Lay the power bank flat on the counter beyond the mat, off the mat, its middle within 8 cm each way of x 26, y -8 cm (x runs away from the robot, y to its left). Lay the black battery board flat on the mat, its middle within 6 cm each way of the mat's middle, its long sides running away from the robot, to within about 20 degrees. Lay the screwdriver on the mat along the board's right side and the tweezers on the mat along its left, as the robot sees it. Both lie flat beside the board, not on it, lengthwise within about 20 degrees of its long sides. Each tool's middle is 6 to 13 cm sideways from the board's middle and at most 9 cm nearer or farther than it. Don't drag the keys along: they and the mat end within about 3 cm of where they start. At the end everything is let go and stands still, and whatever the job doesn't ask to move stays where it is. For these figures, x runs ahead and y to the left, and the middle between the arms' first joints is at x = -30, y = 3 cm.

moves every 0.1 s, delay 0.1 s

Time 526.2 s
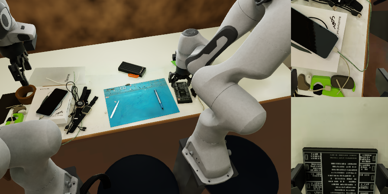C550 R553713449500600500600500509074e598563394 L393641392499600495525496403085e423552281

hold
R499487500
R498474500
R483464495501497500490
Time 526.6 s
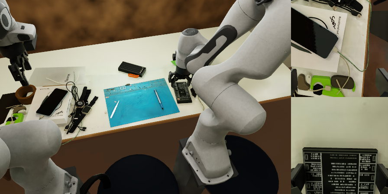C550 R552712449500600499600500507074e598562393 L393641392499600495525496403085e423552281

R471460489502495499490
R462472483502494498490
R459485480502493497490
R459495482501494498490
